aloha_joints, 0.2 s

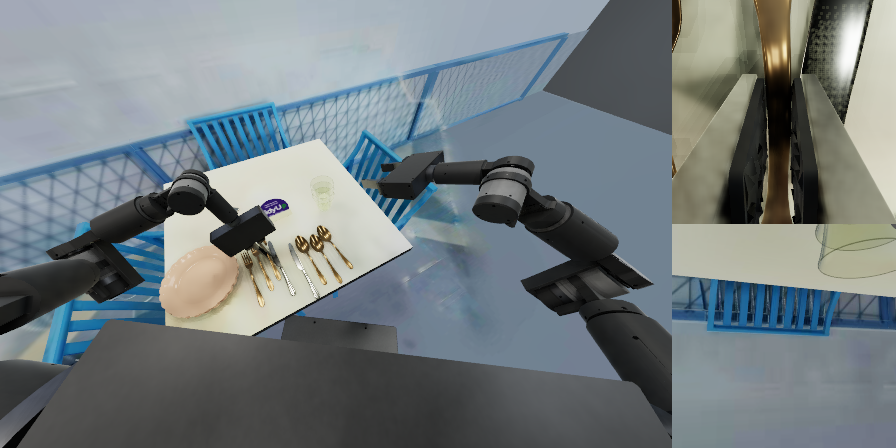R joints 159 -74 26 94 53 -55 20, 597 -66 231, 51 68 -53, -80 61 0, 86. L joints -123 -56 144 -113 -60 90 -98, 412 276 22, -10 -30 -95, 61 -77 18, 6. Torso joints 503. Base. Head 6 54. Camera 152 8 609, 56 6 -82, 10 -99 0
[-2.140, -0.982, 2.519, -1.979, -1.055, 1.575, -1.703, 0.07, 2.779, -1.290, 0.454, 1.639, 0.919, -0.952, 0.342, 1.00, 0.503, 0.000, 0.000, 0.000, 0.100, 0.950]

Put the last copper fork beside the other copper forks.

[-2.140, -0.982, 2.519, -1.979, -1.055, 1.575, -1.703, 0.29, 2.779, -1.290, 0.454, 1.639, 0.919, -0.952, 0.342, 1.00, 0.503, 0.000, 0.000, 0.001, 0.100, 0.950]
